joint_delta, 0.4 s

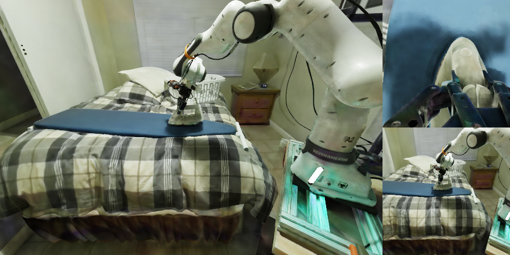R joints -4 47 -16 -86 43 134 88, 729 -151 125, 22 26 -94, 76 -65 0, 33. Camera 150 585 493, 48 -74 -46, -84 -55 1

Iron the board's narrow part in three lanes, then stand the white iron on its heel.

R432422536415605488377467
